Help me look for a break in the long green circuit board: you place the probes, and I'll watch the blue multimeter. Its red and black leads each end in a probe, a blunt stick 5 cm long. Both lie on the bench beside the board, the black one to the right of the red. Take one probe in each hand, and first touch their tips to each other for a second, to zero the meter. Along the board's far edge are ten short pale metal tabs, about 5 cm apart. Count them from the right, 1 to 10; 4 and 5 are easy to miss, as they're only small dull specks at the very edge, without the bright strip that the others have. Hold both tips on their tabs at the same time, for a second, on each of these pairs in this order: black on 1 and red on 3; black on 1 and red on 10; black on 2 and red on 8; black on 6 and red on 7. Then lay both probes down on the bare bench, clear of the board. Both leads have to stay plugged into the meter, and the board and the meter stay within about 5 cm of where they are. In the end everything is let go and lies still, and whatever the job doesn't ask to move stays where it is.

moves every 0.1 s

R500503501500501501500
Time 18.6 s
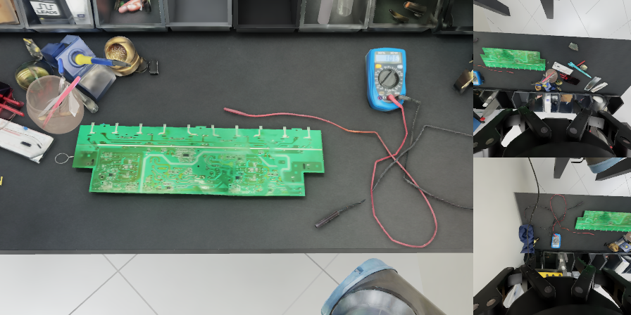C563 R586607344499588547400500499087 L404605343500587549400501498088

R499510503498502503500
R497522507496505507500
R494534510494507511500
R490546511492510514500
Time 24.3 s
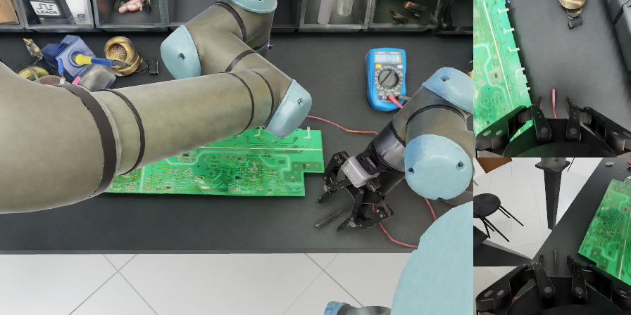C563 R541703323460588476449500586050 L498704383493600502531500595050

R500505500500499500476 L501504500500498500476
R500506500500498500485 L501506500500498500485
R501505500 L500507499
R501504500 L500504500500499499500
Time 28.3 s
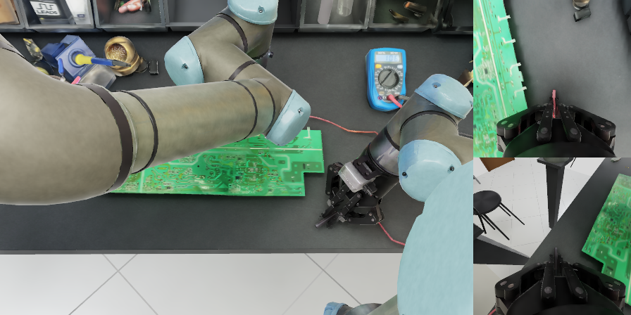C563 R541708324460588474446500584013 L499711383493600502527500596006

R500500500500500500487
R499500499500500500494
R500500499500500500494
R500500500500500500494
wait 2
R500500500500500500514
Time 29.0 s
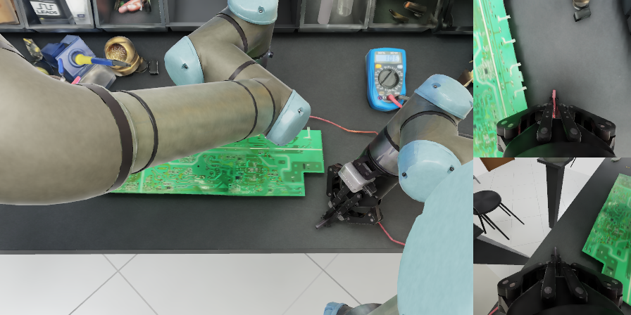C563 R541709324460588474446500584007 L499711383493600502527500596006

R500500500500500500508
R500500500500500500508
hold
hold
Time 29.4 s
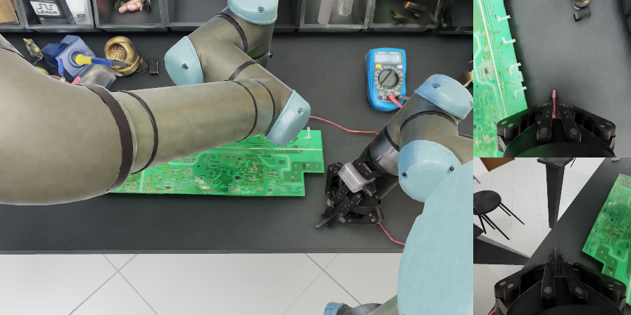C563 R541709324460588474446500584014 L499711383493600502527500596006

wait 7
R500501500
hold
hold
R500501500500500500486
R500501500500500500486
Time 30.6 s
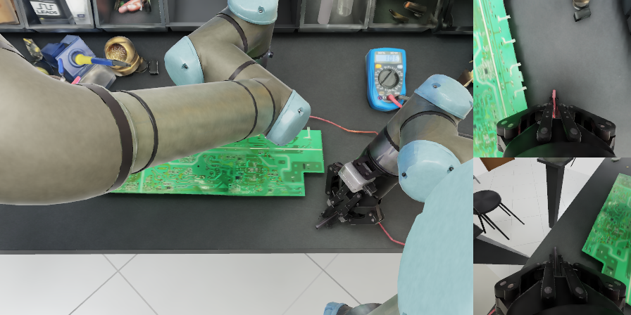C563 R541709324460588475446500584014 L499711383493600502527500596006

R500501500500500500486
R500500499500500500494
R500500499500500500494
R500500500500500500494
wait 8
R500494500 L501497500
R500488501 L502494500
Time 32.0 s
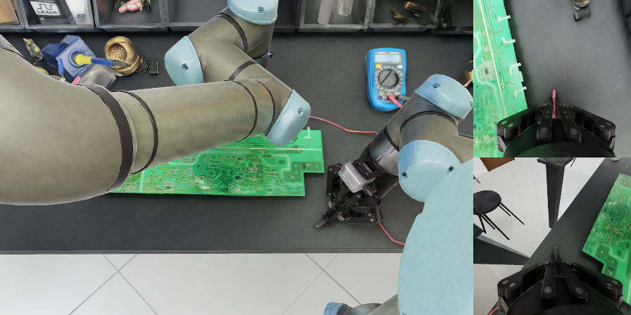C563 R541708324460588474446500584007 L498710383493600502527500596006

R500488501 L502494500
R500489503 L506494501500497498495
R499488504501502499494 L509495501499495497495
R499486506 L510494502499494497495
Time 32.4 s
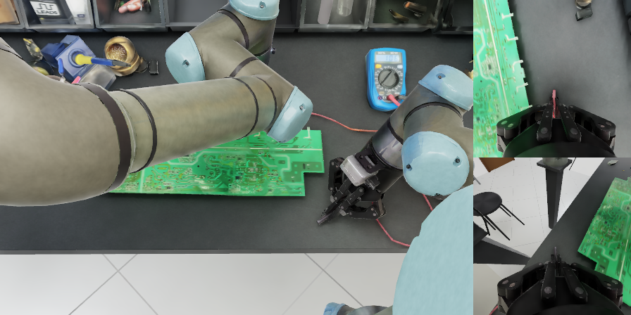C563 R541704324461588475447501585007 L500709383494600501524501597006

R498487508502503498494 L509495503498491497495
R499488510502503498494 L509497504497488496495
R499489509502504498494 L509498504497487495495
R499490511502504498494 L509498504497487495495
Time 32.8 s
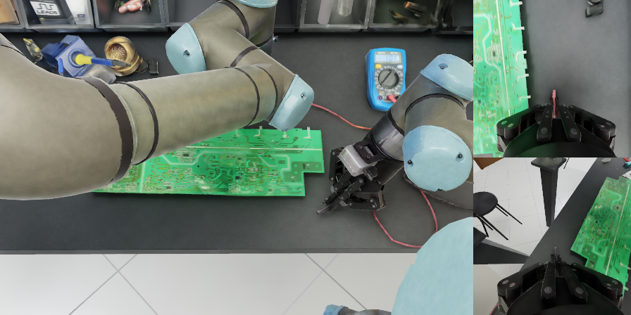C563 R541700328462590479451500587007 L504707384500600497510503599006

R498491512502504498494 L510498503497486495495
R498492513503504498494 L509498504497488495495
R498493513503504498494 L509499503497488495495
R498494514503504498494 L509499504497487495495
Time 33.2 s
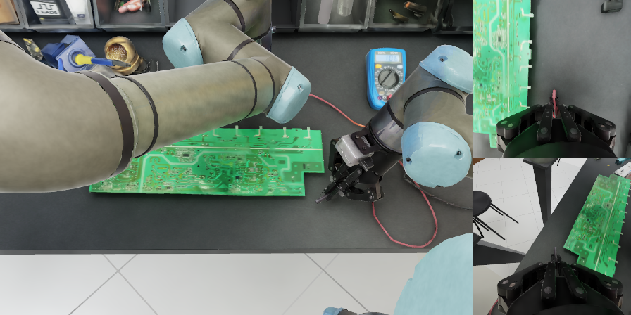C563 R540697332463592483455499589007 L507706385507600494494506600006

R498495513502503498494 L509499504497487495495
R498496513502503498494 L508499504497487495495
R497496514502504498494 L509500504497487495495
R498497513502504498494 L508500504497488496495
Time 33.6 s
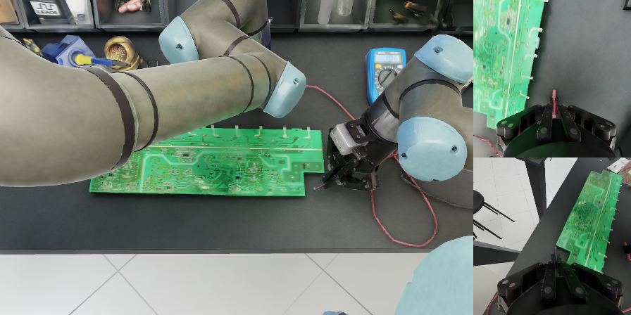C563 R540696337465593487459497591007 L510706386514599492478511597006

R498498513502504498494 L508499504497488495495
R498498514502504498494 L508498504497487495495
R498498513502504498494 L507499503497488495495
R498498514502504498494 L506500502496488496495
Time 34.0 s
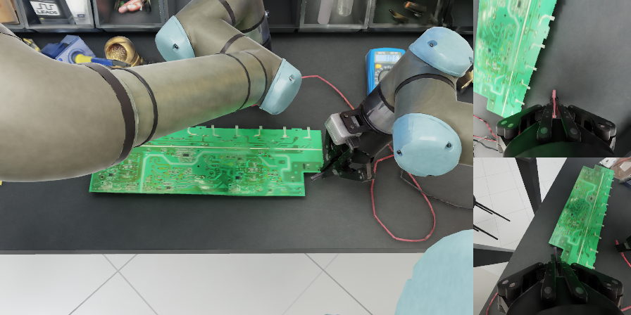C563 R539695342467594491464496593007 L513705387521597491465516592006

R498499515502504497494 L507499502496486495495
R498499514502503498494 L506499502497487495495
R498499513502503498494 L506499502497487495495
R498499514503504498494 L506499502497487495495
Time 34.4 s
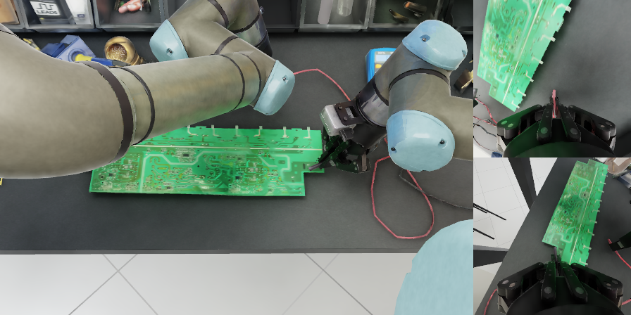C563 R538694347469595495468495595007 L515704388529595491452522585006

R498499513502504498494 L506498501497488496495
R498499513502504498494 L505499501497488496495
R498499514502503498494 L505498501496487495495
R498499513502503498494 L505497501497487495495
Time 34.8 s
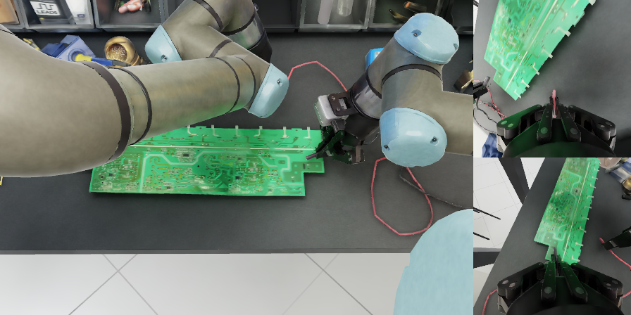C563 R537694352472596499472493596007 L517703389536593493440529575006

R498499513502503498494 L505498500497488495495
R498499514502504497494 L505497500497487495495
R498499513502504498494 L506496501497488495495
R498499513502504498494 L504496500497487495495
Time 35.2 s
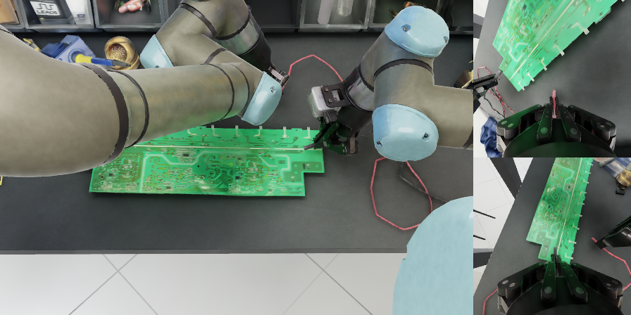C563 R537694356474597502476491597007 L519702389542590496431535564006

R498499514502504498494 L505495500497487495495
R498499514502504498494 L504495500497488495495
R498500513502504498494 L505494501497488495495
R498499514503504498494 L504494500497487495495
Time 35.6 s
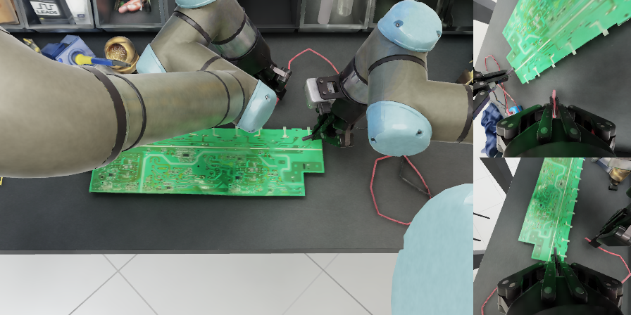C563 R536694361476597506481490598007 L521701389548588499426541553006

R497499513502503498494 L504495499497487495495
R498499513502503498494 L504495499497488495495
R498500513502503498494 L504495499497488495495
R498500513502504497494 L504495499497488496495
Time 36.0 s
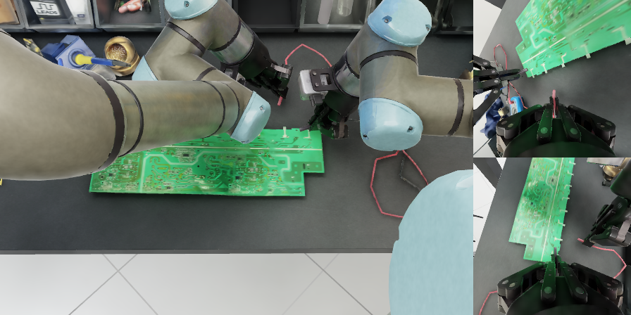C563 R535694366480597510485487598007 L522700388553585504420548536006

R498499512502504498494 L504494498498491497495
R498499511502503498494 L504495498499494498495
R498499510502503499494 L504495498499495498495
R498499509501502498494 L504496499499496498495
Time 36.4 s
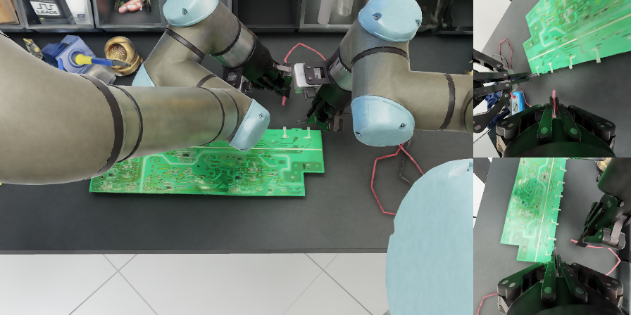C563 R535693370483598513489485598007 L523698388555583507419551529006

R499499506 L503496499499497498495
R499500506501501499494 L503496499
R499500505 L503497499
R499500507501502499494 L504496499
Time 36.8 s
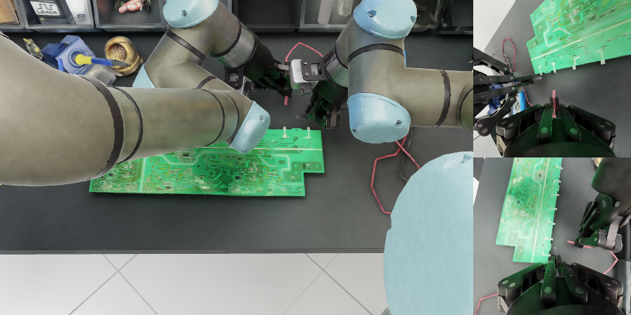C563 R534693372484598514490484598007 L524698387556582507419553527006

R499499506 L504496499
R499500505501502499494 L504496499
R499499505 L503496500
R499500504501502499494 L503496500
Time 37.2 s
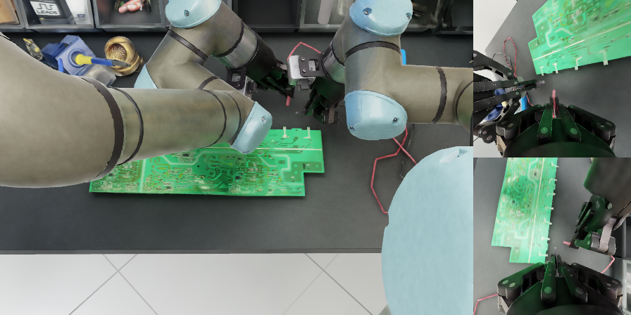C563 R534693374485598515492484598007 L525697387556582507419553527006

R499500503 L502496500
R499500503 L502497500
R499500503 L502497501
R499500503 L502498500
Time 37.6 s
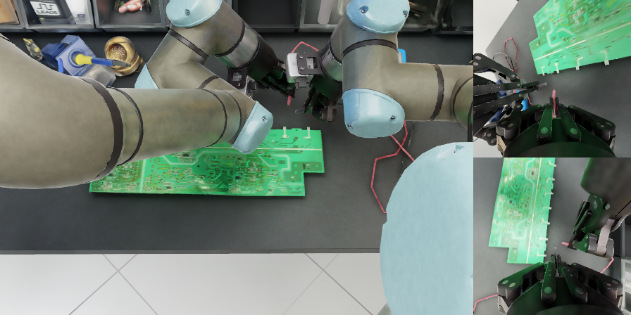C563 R534693375486598515493483598007 L526696387556582507419553527006

R499500502 L502497500
R499500503501501500494 L502498500
R499500502 L501498500
R499500503
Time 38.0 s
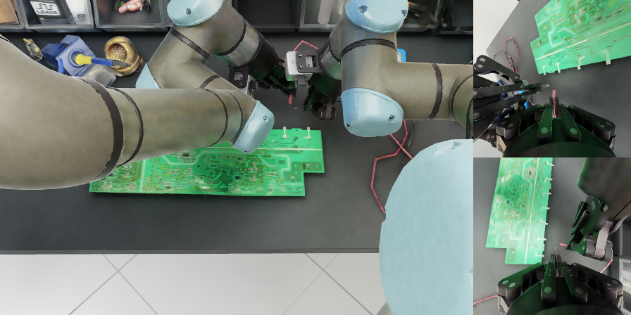C563 R534693376486598517494482598007 L526696387556582507419553527006

R499500502 L501499500
R499500503 L502499500
R500500502500500499494 L502499499
R500500502 L501498500
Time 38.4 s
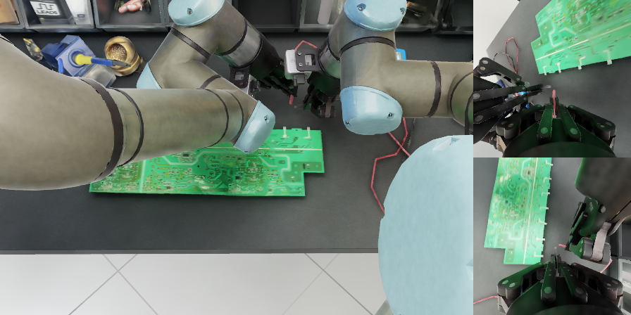C563 R533693377487598517494483598007 L527695387556582507419553527006

R499500502 L501499500
R499500502
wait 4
L501500499
L501500498
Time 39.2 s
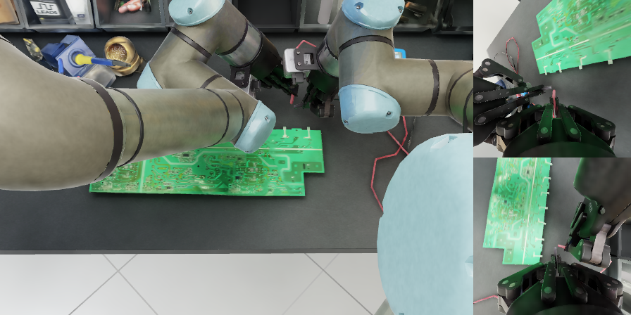C563 R533693378487598517494483598007 L527695387556582508419553527006

L502501498
L501501498
L502501498
L501502497
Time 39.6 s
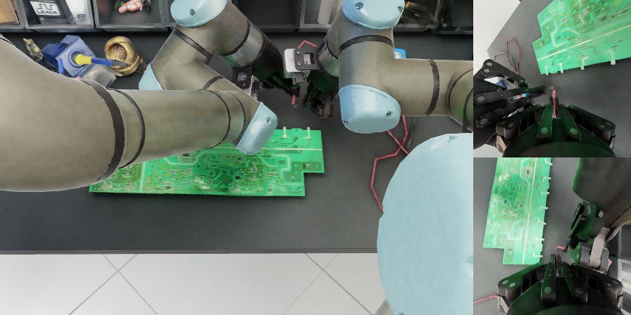C563 R533693378487598517494483598007 L528695386556582508419553527006

L501502497
L501502497
L501502498
L500502498
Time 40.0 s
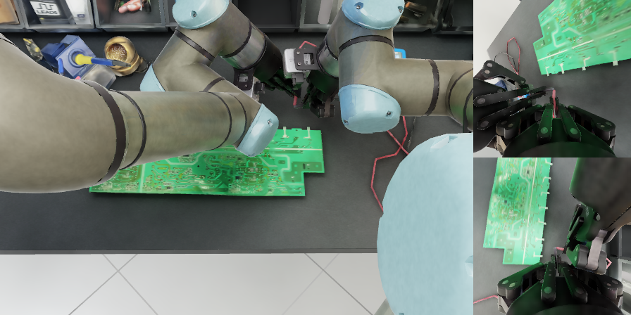C563 R533693378487598516494483598007 L528695386556582508419553527006

L500502498
L500502498
L500502498
L499502498
L499501499
L499501499
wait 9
L489504494500497501495
L464510483500490501495
L441515471500484501495
L444511474500485499495
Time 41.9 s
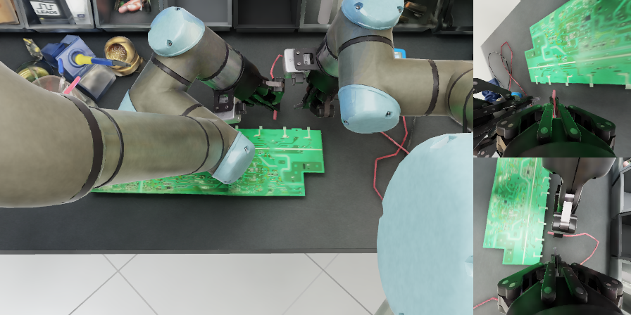C563 R533693378487598516493483598007 L518699380554583513417552519006

L469504486500492499495
L491500497
L500498501
hold
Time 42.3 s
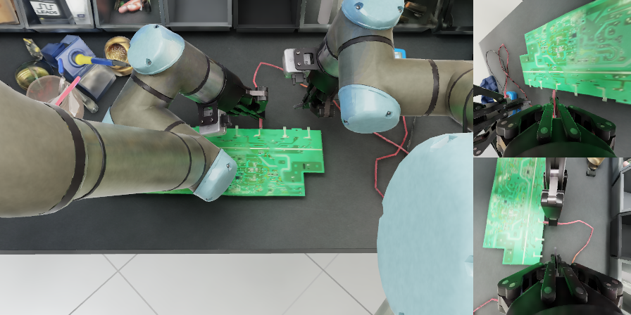C563 R533693378487598516493483598007 L510700376554583517416552513006

hold
R505503495500498500494
R515509484500491500494
R523514473500484500494
R520513474500484500494
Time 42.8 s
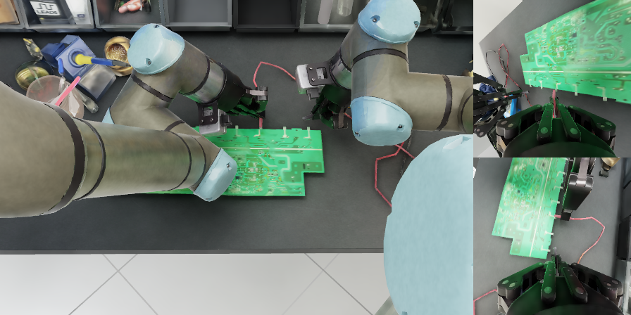C563 R539696372485598515482483597007 L510700376554582517416553513006

R510507486500492500494
R502502496
hold
hold
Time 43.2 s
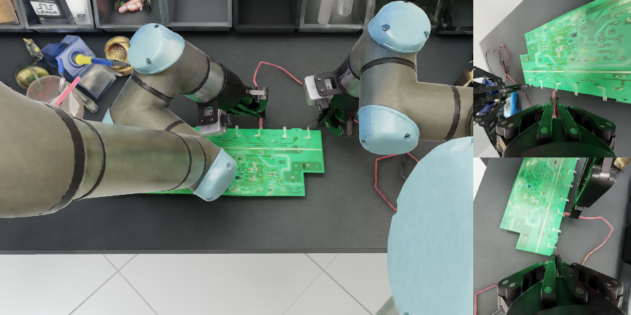C563 R540697370485598514478482596007 L510700376554582517416553513006

hold
R500501499 L499501500
R500502500 L499502500
R500503500 L500503500
R500504500 L500504499
R500504499 L500505499
R500504499 L500505499
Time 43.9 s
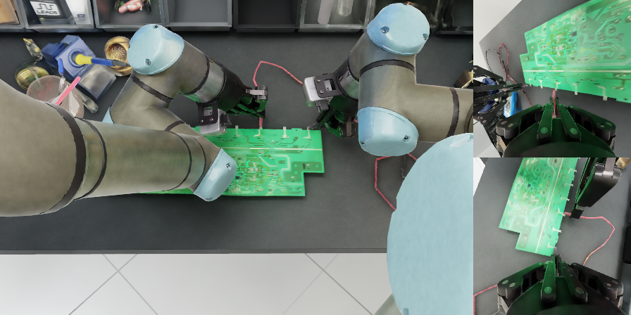C563 R540698370485598514477482596007 L510700377554582517416553513006

R500504499 L500506499
R500504500 L499506499
R500504500 L499506499
R500504500 L499506498
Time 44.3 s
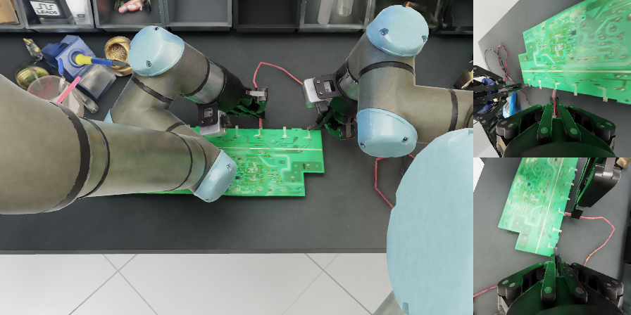C563 R540699370485598514477482596007 L510701377554582517416553513006

R500504500 L500506498
R500503499 L500505498
R500502499 L500504499
L500503499
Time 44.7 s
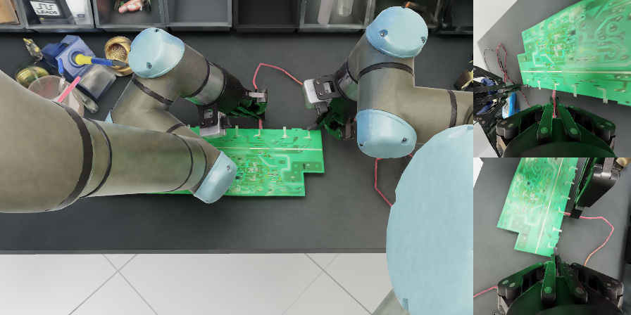C563 R540700370485598515477482596007 L510702376554582517416553513006

L500503499
L500502499
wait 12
L499495499
L499489499
L500483500
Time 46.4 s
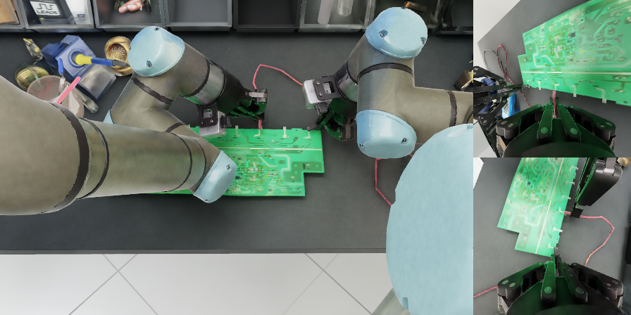C563 R540700370485598514477483596007 L510701376554583517416552513006

L501481501
L501480501
L501486501
L501492501
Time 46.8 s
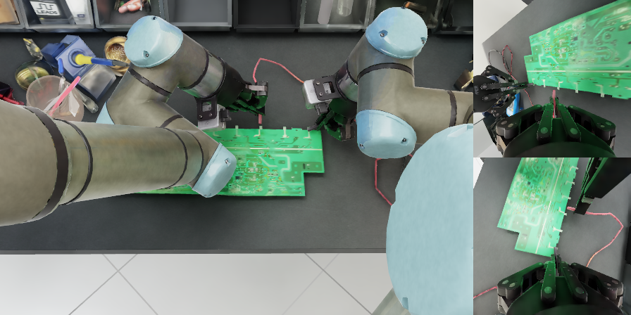C563 R540700370485598514477483596007 L510696376554583517416552513006

L501497502
L501497501
L501497501
L501497501
L501497501
L500498501
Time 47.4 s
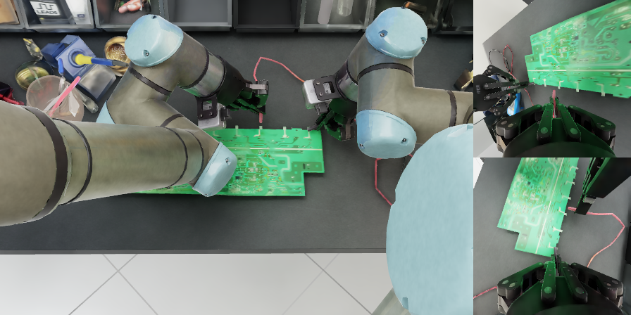C563 R540700370485598514478483596007 L510695376554582517416552513006

hold
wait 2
L494501501502500502495
L478504505506501506495
L454508510512502512495
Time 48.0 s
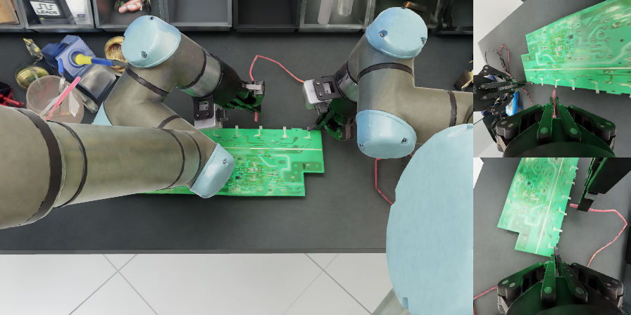C563 R540700370485598514477483596007 L506696377550584520414548516006

L430511513517504519495
L410510513520505525495
L396508510520506529495
L389505505518507532495
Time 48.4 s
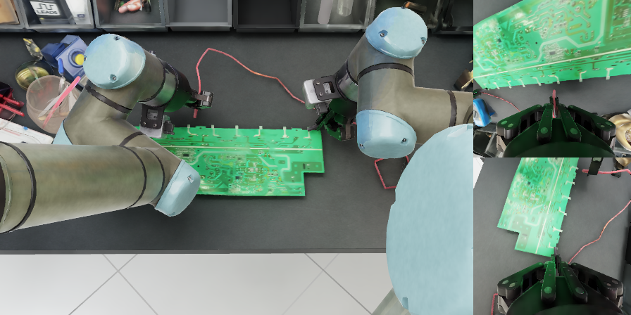C563 R540700370485598514477483596007 L473699381525589538405514529006

L389501499516508534495
L395497494513508533495
L408495490509507530495
L428494490506505523495
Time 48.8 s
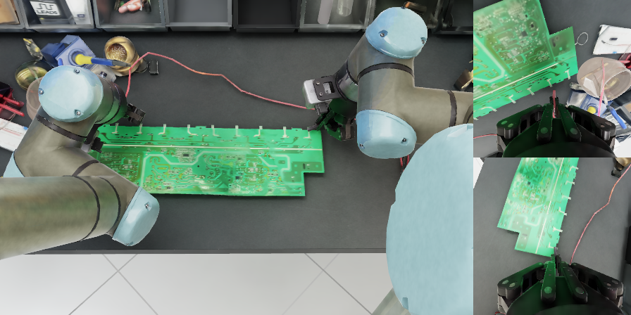C563 R540700370485598514477483596007 L437698379494586551412472537006

L454496492503503515495
L479498495501501507495
L494500498
hold
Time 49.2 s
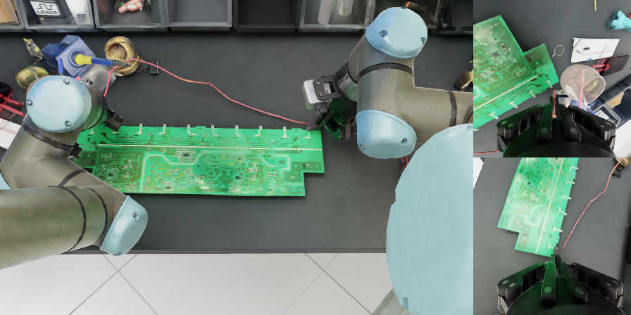C563 R540700370485598514477483596007 L429697377487584552415463538006

hold
hold
L500503499
L500504499
L500505499
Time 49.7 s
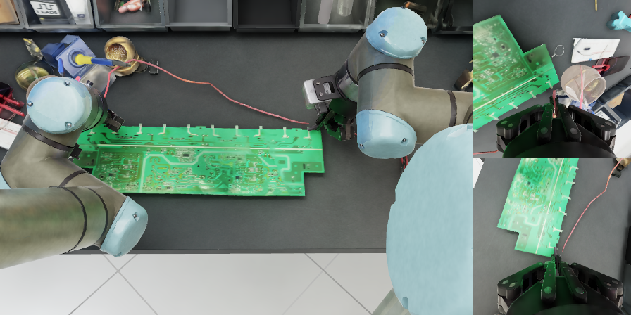C563 R540700370485598514477483596007 L429697377487584553415463538006

L500505500
L500505500
L500505499
L500504499
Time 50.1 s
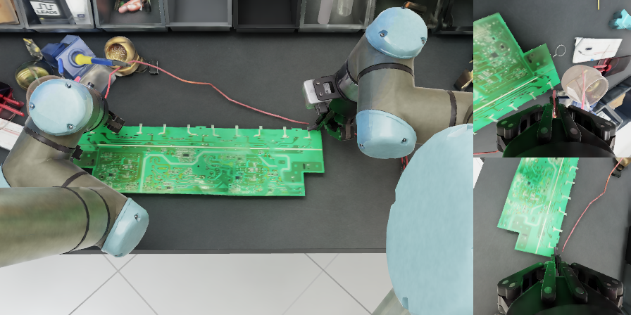C563 R540700370485598514477483596007 L429699377487584553415463538006

L500504499
L500503500
L500503500
L500503499
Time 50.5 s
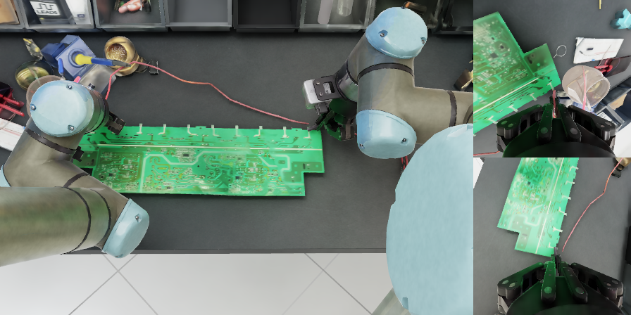C563 R540700370485598514477483596007 L429699377487584552415463538006

L499504499
R500501500 L499504499
L500504500
L500504500
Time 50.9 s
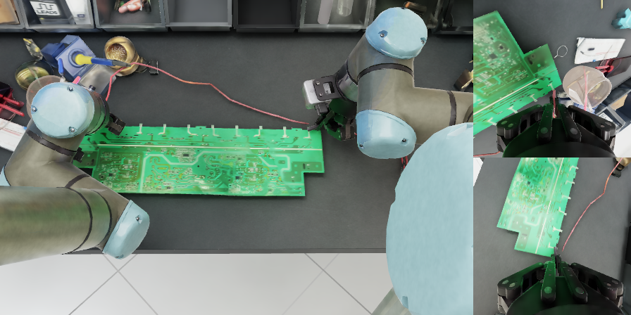C563 R540700370485598514477482596007 L429700377487584552415463538006

L500504499
L500503499
L499502499
hold
